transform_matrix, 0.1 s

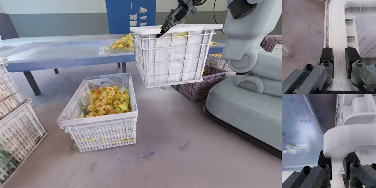R 439 272 618, 33 62 -71, -88 47 -1, 15. L 80 688 615, 32 63 -71, 89 -45 1, 13. Camera -316 1064 662, 70 -50 -51, -59 -81 -2
right matrix: -0.327 -0.885 0.332 0.439 -0.636 0.466 0.616 0.272 -0.699 -0.010 -0.715 0.618; gripper: 0.015
left matrix: 0.319 0.891 0.323 0.080 0.635 -0.454 0.625 0.688 0.704 0.006 -0.711 0.615; gripper: 0.013

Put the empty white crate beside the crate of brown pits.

right matrix: -0.329 -0.887 0.325 0.437 -0.636 0.462 0.618 0.274 -0.698 -0.003 -0.716 0.611; gripper: 0.000
left matrix: 0.322 0.891 0.320 0.080 0.634 -0.454 0.626 0.688 0.703 0.001 -0.711 0.608; gripper: 0.000
